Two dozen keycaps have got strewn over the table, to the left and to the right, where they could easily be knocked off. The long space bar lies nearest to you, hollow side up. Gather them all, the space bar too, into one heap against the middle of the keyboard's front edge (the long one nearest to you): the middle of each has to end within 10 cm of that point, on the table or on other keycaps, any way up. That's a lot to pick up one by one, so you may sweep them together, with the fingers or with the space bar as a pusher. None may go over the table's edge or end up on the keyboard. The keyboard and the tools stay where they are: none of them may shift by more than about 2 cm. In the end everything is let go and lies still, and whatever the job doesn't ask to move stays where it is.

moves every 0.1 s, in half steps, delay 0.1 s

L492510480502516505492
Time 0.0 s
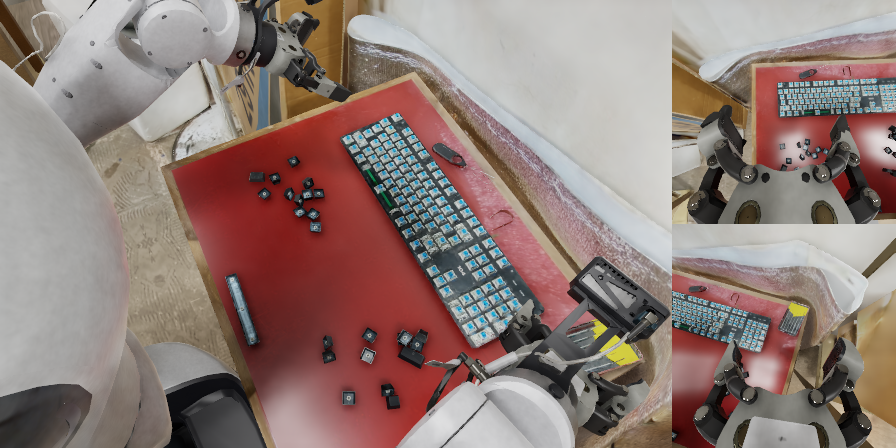C559 R562631295563556554565499424121e464629220 L497629397575558533541499409121e387624341

L484520461505530509492
L472528453505532512486
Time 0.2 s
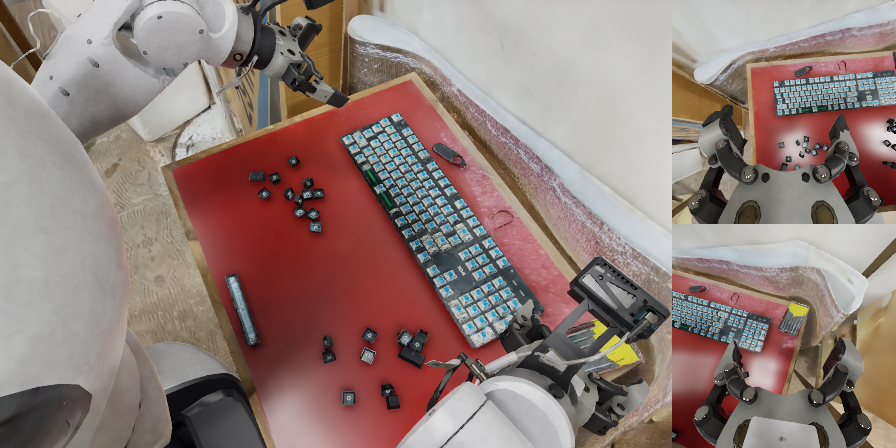C559 R562631295563556554565499424121e464629220 L496630394576559527533501405116e385624342

L469532445505532512490
L479522461503520508494
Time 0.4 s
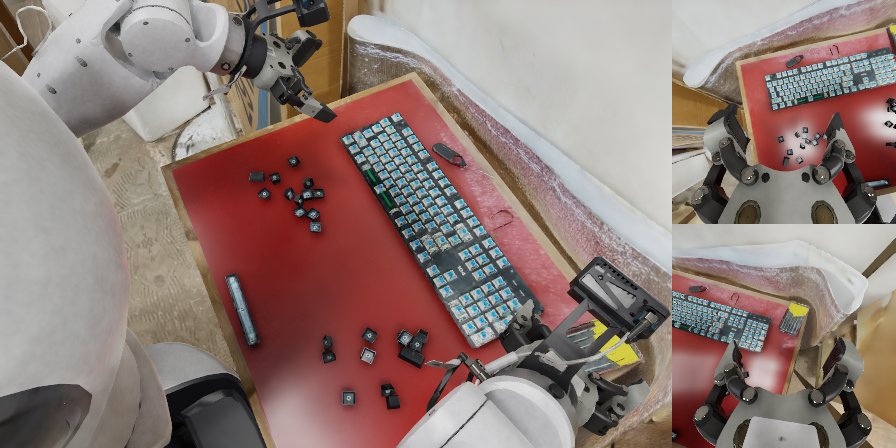C559 R562631295563556554565499424121e464629220 L493633389576562519521504402108e381623343

L480524459503520508490
L476528444505530509491
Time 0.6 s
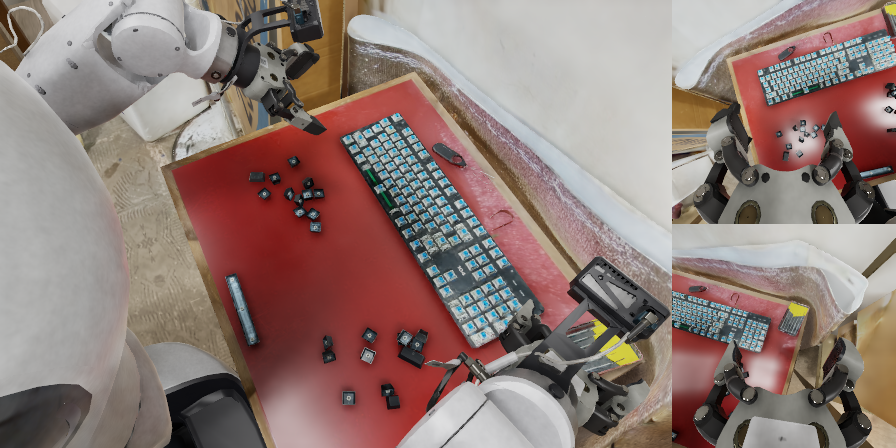C559 R562631295563556554565499424121e464629220 L491635385576564514514506401103e377621343

L481524457503522508495
L480522459503522508490
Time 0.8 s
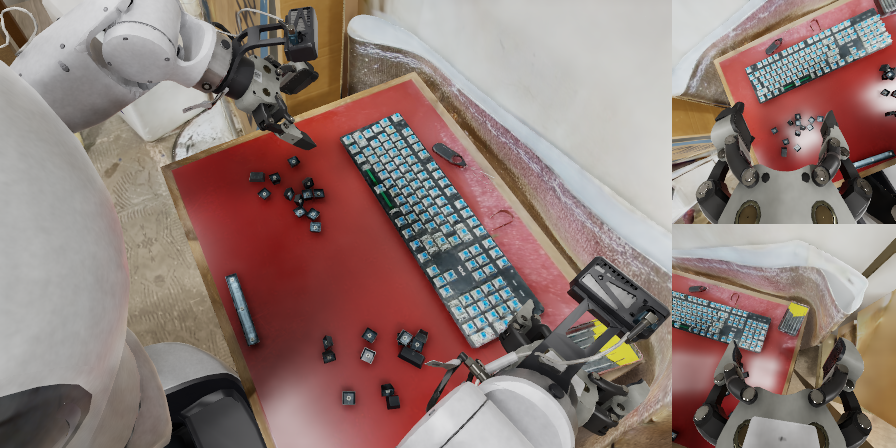C559 R562631295563556554565499424121e464629220 L489638380575566508504507400097e373620344

L476526444504530511491
L480522459503522508494
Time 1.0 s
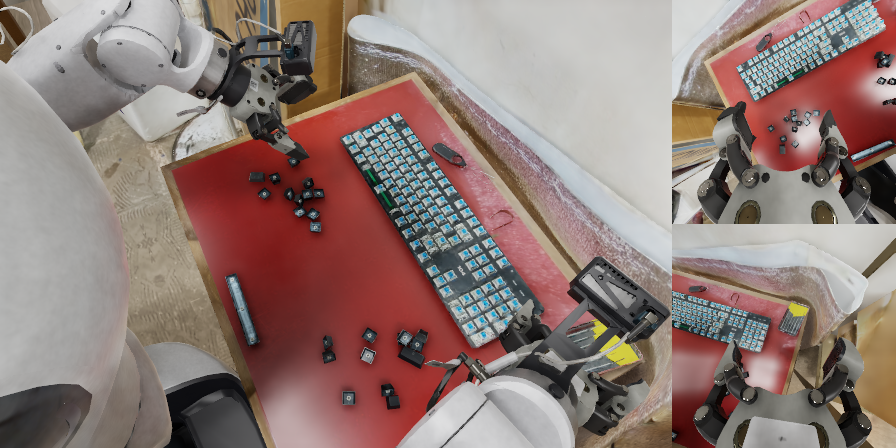C559 R562631295563556554565499424121e464629220 L487640375573568502495509401091e371619345

L481522457503522508490
L476528444505530509491
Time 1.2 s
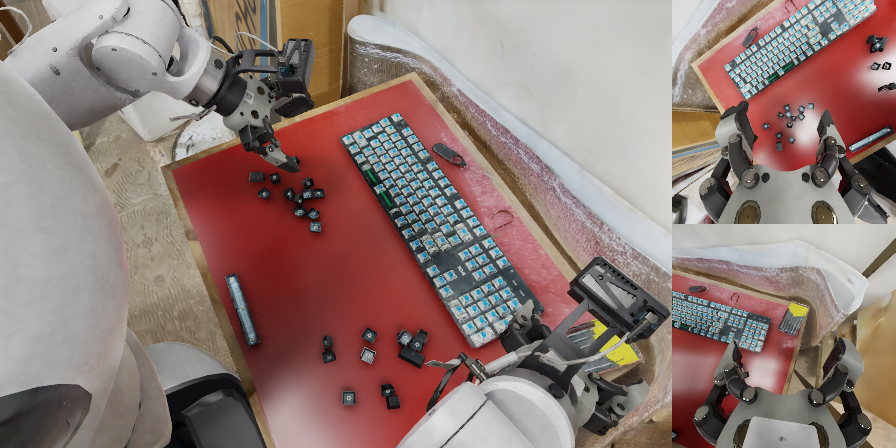C559 R562631295563556554565499424121e464629220 L485642371571570497486510401086e369618346

L481522457501522507495
L479524456501520507490
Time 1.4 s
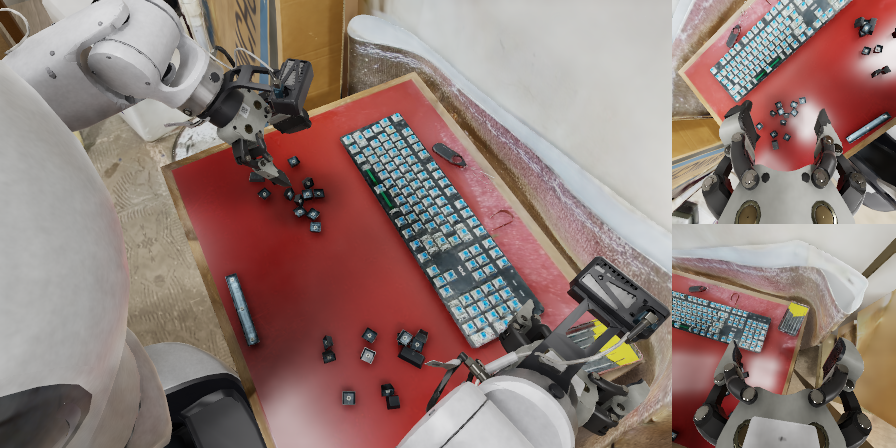C559 R562631295563556554565499424121e464629220 L483645366568572491476510403080e367617348

L474530445505528509491
L479522456503522508494
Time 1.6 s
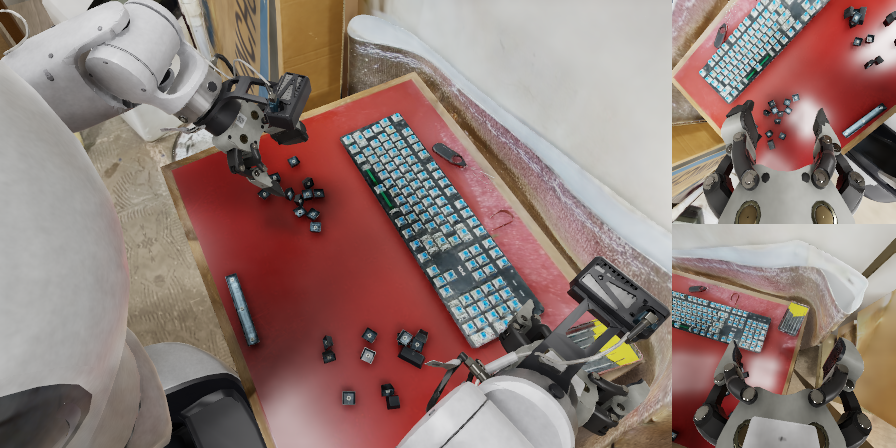C559 R562631295563556554565499424121e464629220 L480647361565574486468511406074e365616349

L480520459503522508490
L475528446504530511491
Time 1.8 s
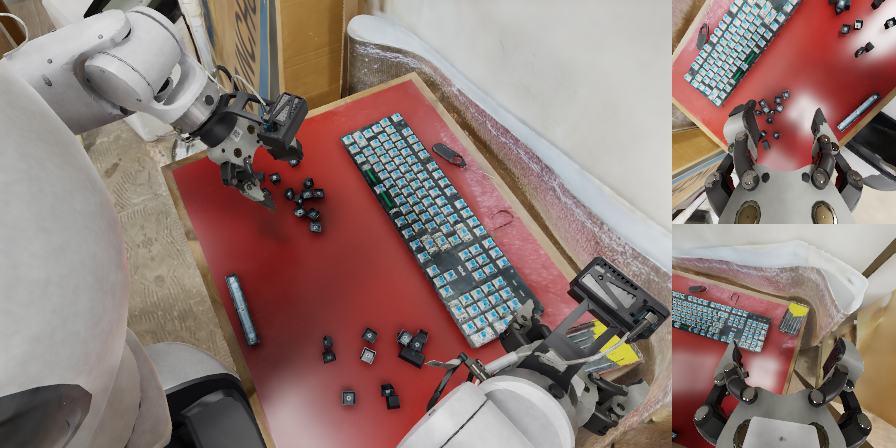C559 R562631295563556554565499424121e464629220 L478650357562576482461511409069e364615350

L483522458503522508495e490484538
L483522458504522506490e493482546
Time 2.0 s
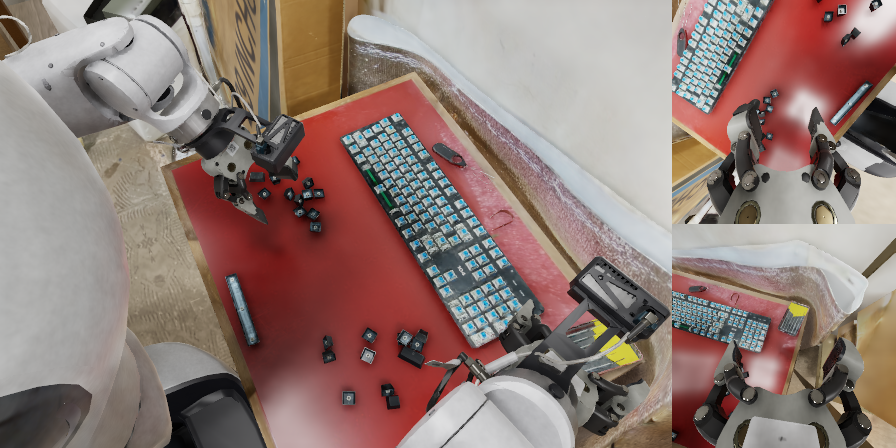C559 R562631295563556554565499424121e464629220 L476652352557579477452510413063e363614352

L475528447505532509491
L481522457503524508494
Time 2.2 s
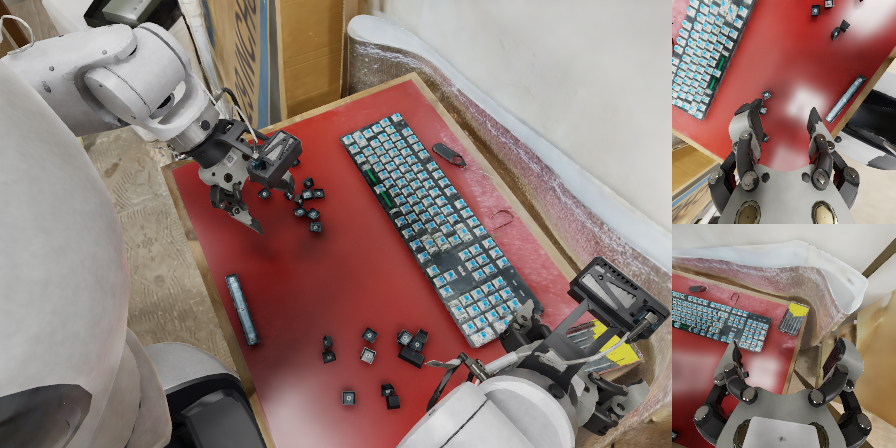C559 R562631295563556554565499424121e464629220 L474655347553580473444510418057e363612356

L482520460503522508490
L475526447505528509491e511486546
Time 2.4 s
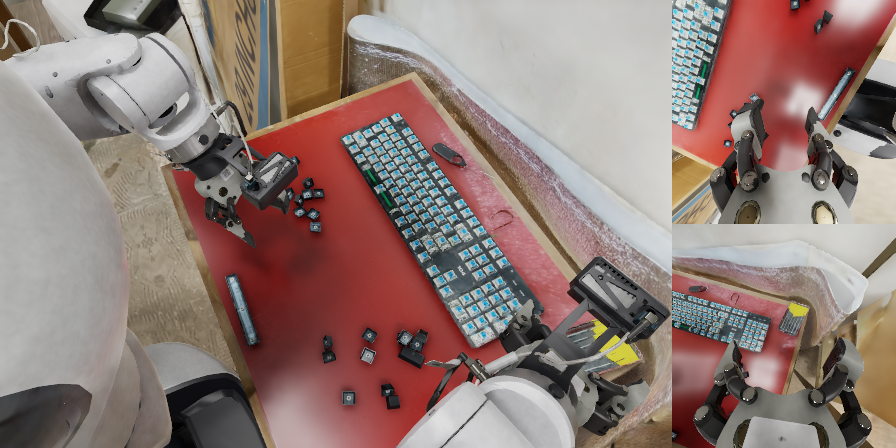C559 R562631295563556554565499424121e464629220 L472657343548582470437509423052e363611359

L482522460503522508495e509482549
L481524462505524509500
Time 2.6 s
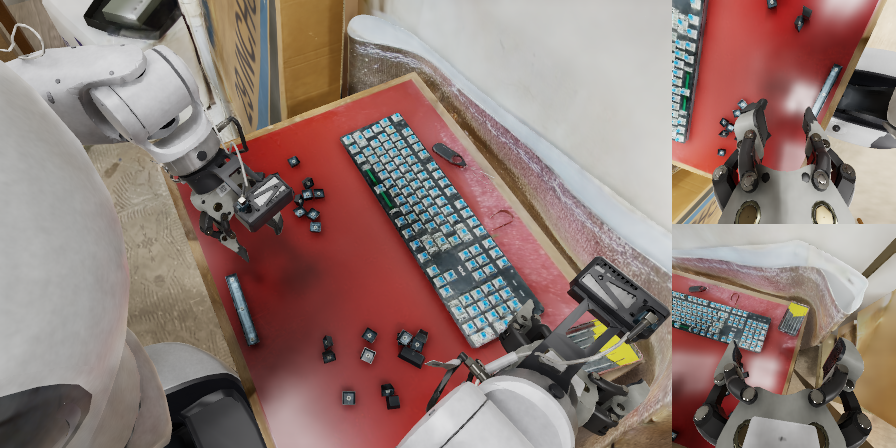C559 R562631295563556554565499424121e464629220 L469659338543584467430508429046e364610362

L477530451505528509500
L483524458502522505500e520492532
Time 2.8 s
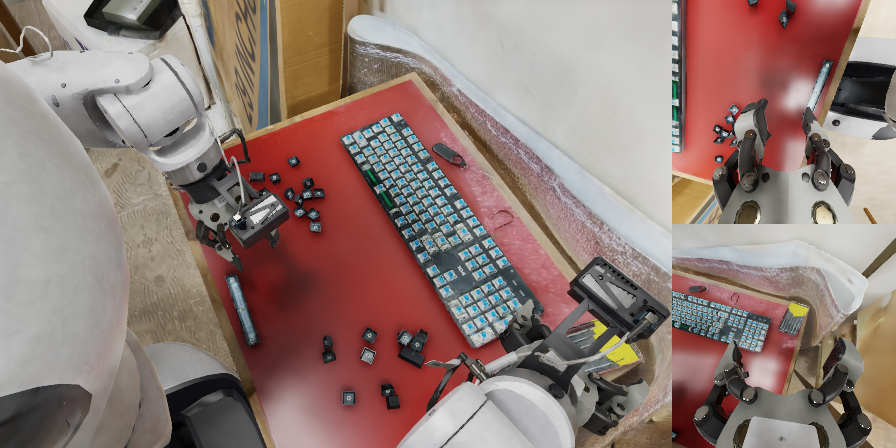C559 R562631295563556554565499424121e464629220 L467662334537586465423507436046e366610365

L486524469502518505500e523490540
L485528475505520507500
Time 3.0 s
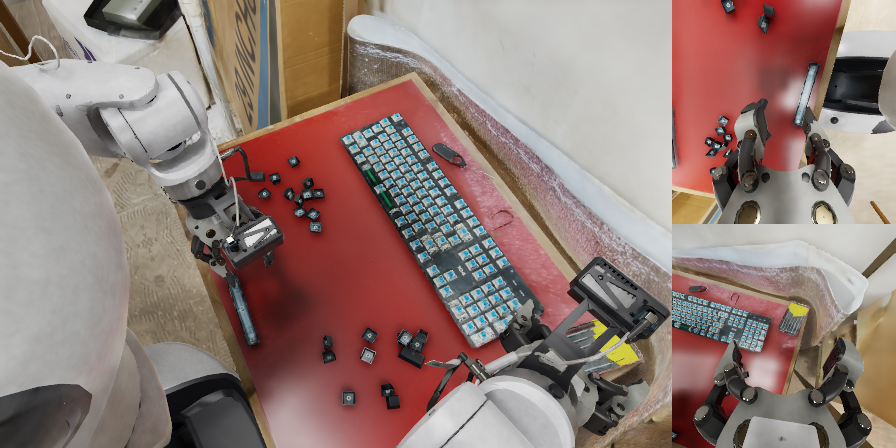C559 R562631295563556554565499424121e464629220 L465664329533587462419505442046e368610368

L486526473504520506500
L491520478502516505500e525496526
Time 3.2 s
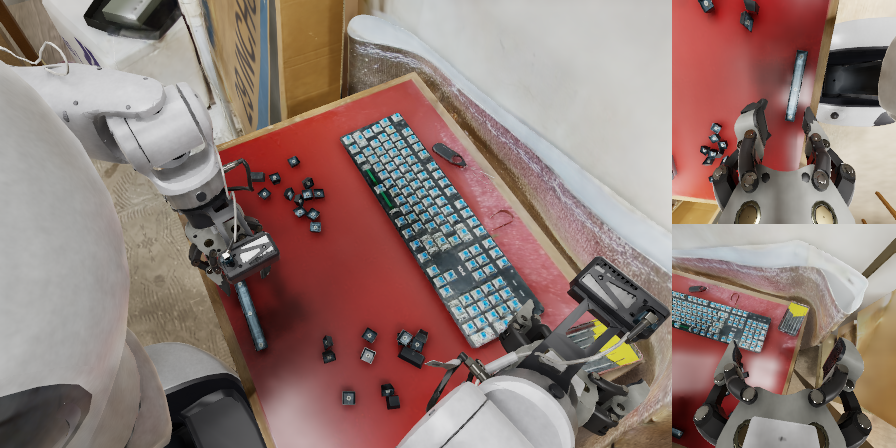C559 R562631295563556554565499424121e464629220 L464667327528588462415504448046e370609370

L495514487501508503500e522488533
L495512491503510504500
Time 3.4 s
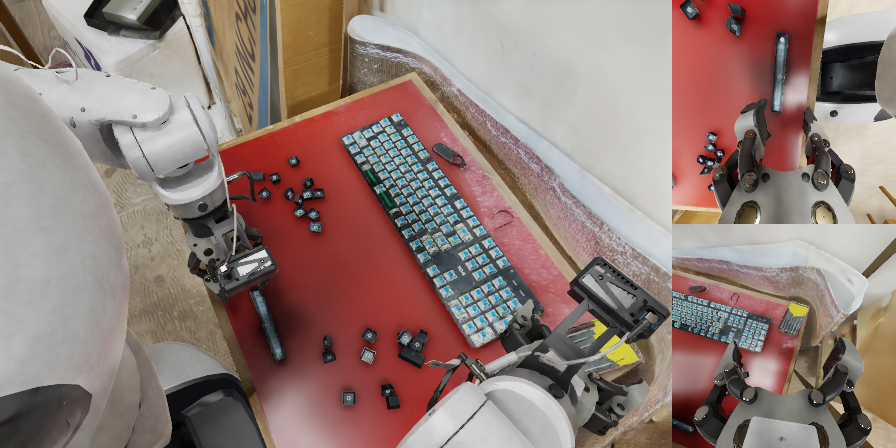C559 R562631295563556554565499424121e464629220 L463669325525589461412503452046e372609372

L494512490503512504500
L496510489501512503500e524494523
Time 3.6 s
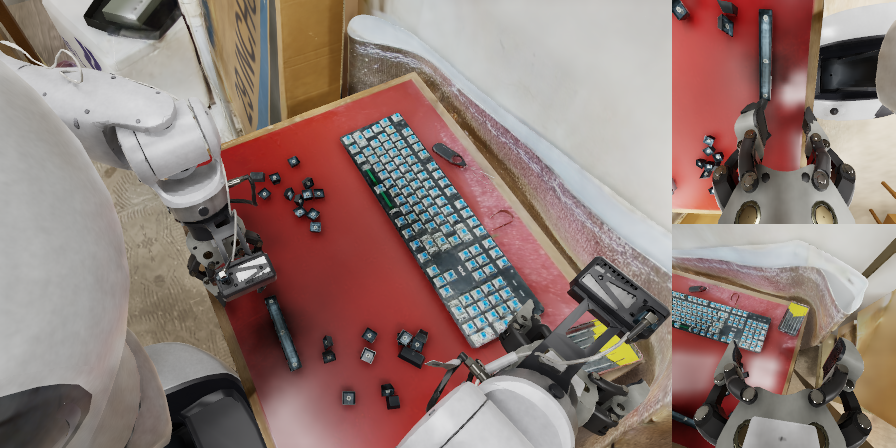C559 R562631295563556554565499424121e464629220 L462670324522589461411502455046e374609374

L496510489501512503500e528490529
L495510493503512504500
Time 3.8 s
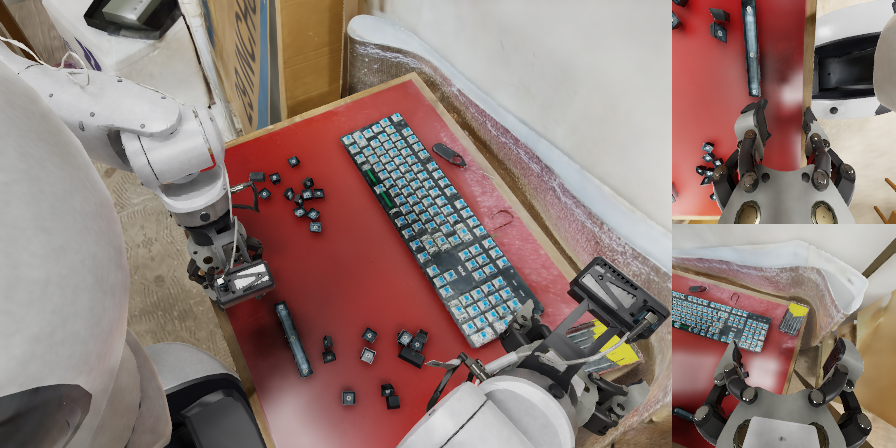C559 R562631295563556554565499424121e464629220 L462671322520589460409501459046e376609376

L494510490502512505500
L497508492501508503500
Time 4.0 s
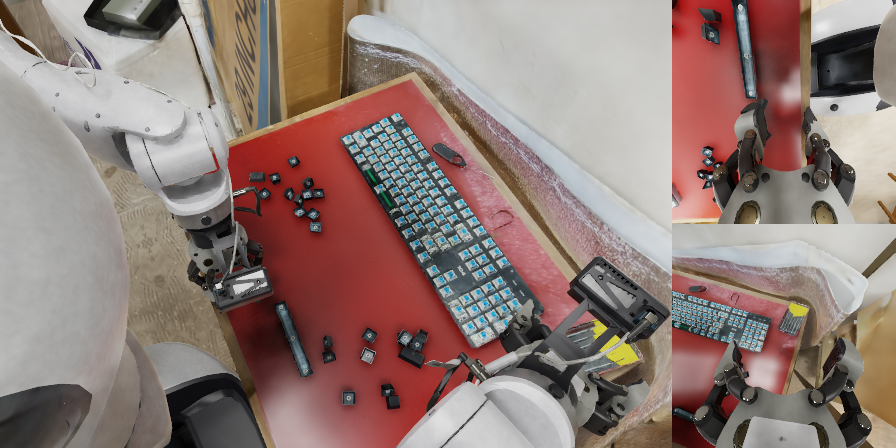C559 R562631295563556554565499424121e464629220 L461672322516590460407500463046e378608377

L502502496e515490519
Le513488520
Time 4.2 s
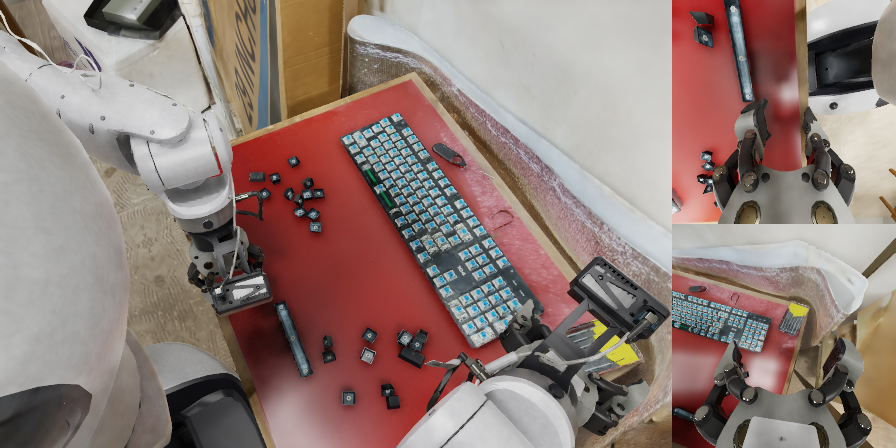C559 R562631295563556554565499424121e464629220 L461673321515590460407500464046e380608378

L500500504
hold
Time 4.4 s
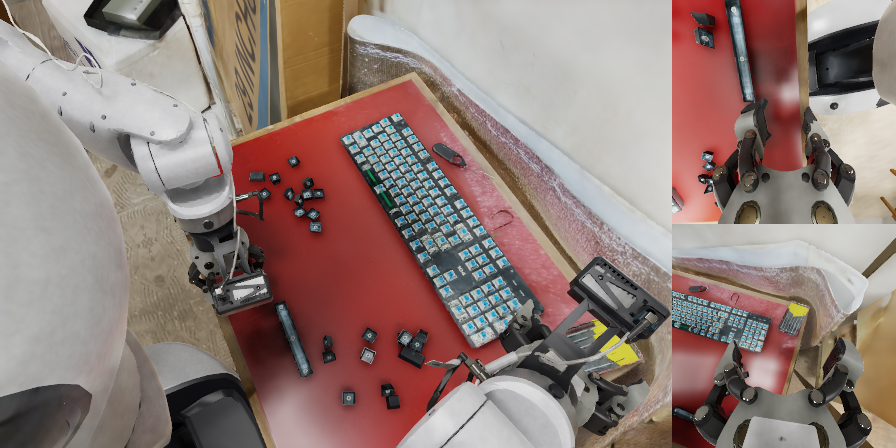C559 R562631295563556554565499424121e464629220 L461673321515590460406500465046e381607379

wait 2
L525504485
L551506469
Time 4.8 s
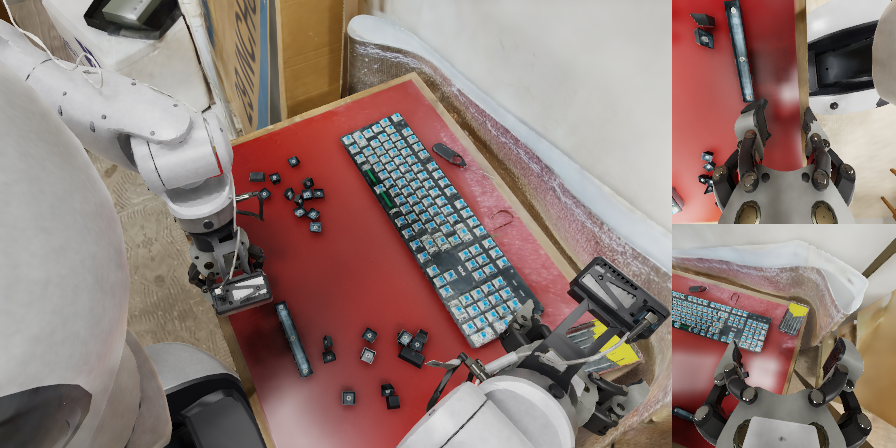C559 R562631295563556554565499424121e464629220 L462673321515590460406500465046e382608379

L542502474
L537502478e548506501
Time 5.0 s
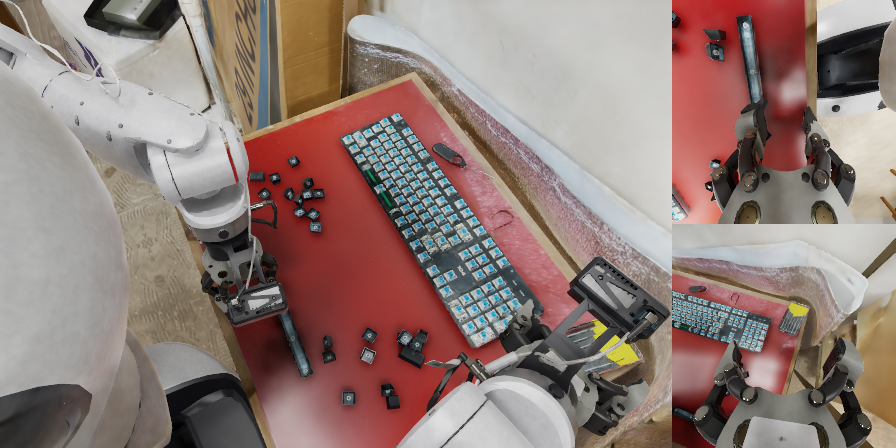C559 R562631295563556554565499424121e464629220 L467674318515590460406500465046e386611377

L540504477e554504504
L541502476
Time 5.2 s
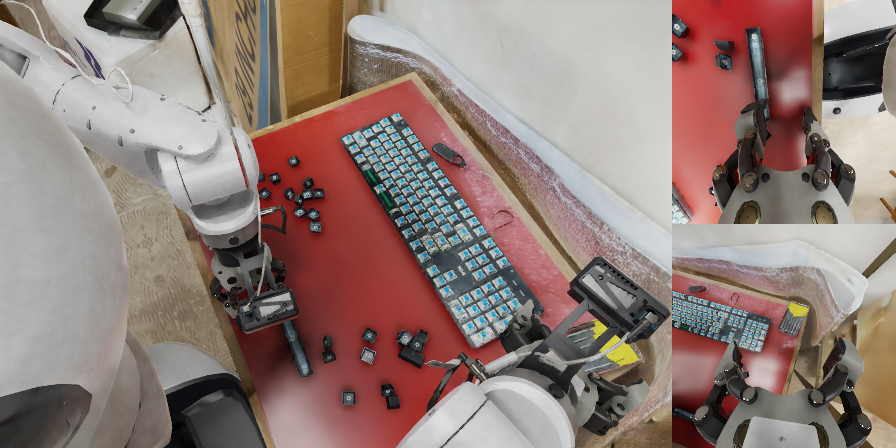C559 R562631295563556554565499424121e464629220 L470674316515590460407499464046e391612376

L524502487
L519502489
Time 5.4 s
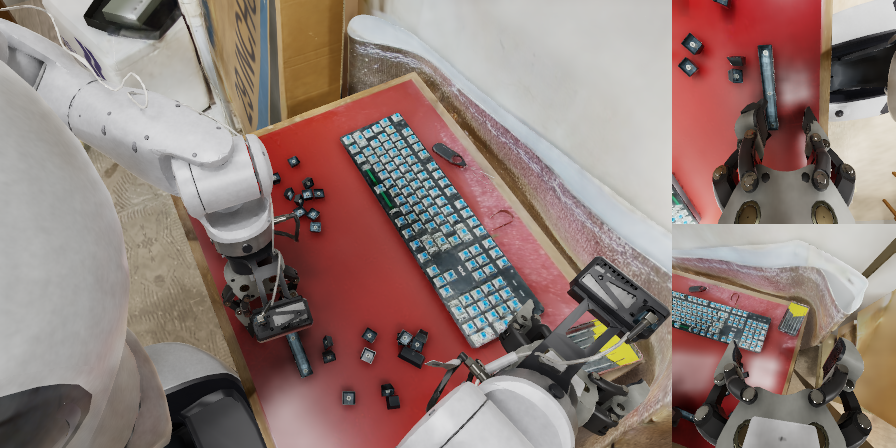C559 R562631295563556554565499424121e464629220 L474674313515590460406500465046e395612376

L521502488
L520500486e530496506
